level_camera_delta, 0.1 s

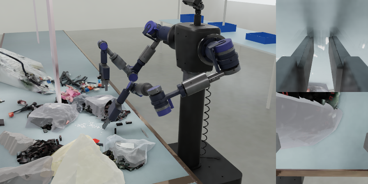R -249 760 2189, -1 100 -1, -35 0 94, 90. L -210 865 1749, -53 85 -6, 12 0 -99, 16. Camera 883, 0 34 94, 100 0 0

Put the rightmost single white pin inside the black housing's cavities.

R500500500500500500500 L501497503500500500499
